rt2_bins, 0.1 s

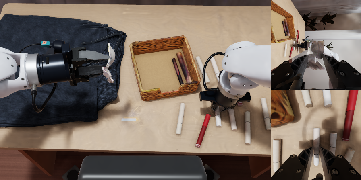R 398 -241 15, 0 0 -100, -2 -100 0, 14. L 394 76 273, 14 -99 -9, 1 -8 100, 39. Camera 8 3 851, 48 1 -88, 0 -100 -1

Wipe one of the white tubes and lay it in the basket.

0 128 129 136 133 123 135 255 128 128 128 128 128 128 255
